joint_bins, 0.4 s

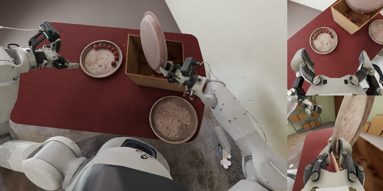R joints 1 -59 -16 -78 -1 -41 -14, 486 90 291, 4 100 7, 100 -4 -7, 12. L joints 129 -30 -162 -117 -8 -20 -77, 355 446 329, 73 -32 -61, -39 -92 1, 126. Camera 151 17 899, 29 14 -95, 44 -90 0

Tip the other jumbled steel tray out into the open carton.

139 133 128 119 125 128 137 0 128 128 128 128 128 128 128 255
